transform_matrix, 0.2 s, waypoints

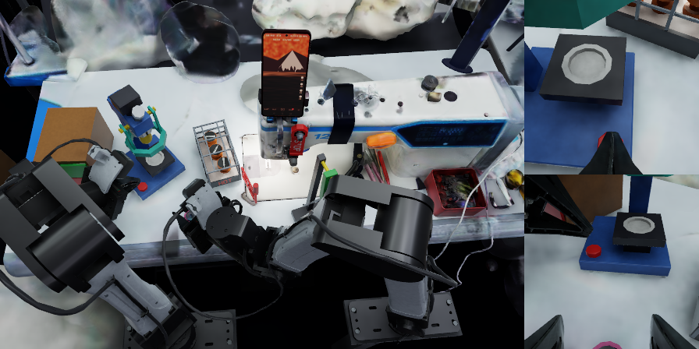R 234 188 76, 66 66 -35, 70 -71 -1, 54. L 305 304 63, 56 -59 -59, -73 -68 -1, 0. Camera -105 65 826, 47 -4 -88, -8 -100 0
right matrix: 0.255 0.704 0.663 0.234 0.233 -0.710 0.664 0.188 0.938 -0.014 -0.345 0.076; gripper: 0.054
left matrix: 0.398 -0.730 0.556 0.305 -0.433 -0.684 -0.587 0.304 0.809 -0.007 -0.588 0.063; gripper: 0.000

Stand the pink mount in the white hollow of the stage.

right matrix: 0.158 0.706 0.691 0.228 0.156 -0.709 0.688 0.181 0.975 -0.001 -0.222 0.071; gripper: 0.055
left matrix: 0.390 -0.733 0.558 0.309 -0.427 -0.680 -0.596 0.303 0.816 -0.006 -0.578 0.057
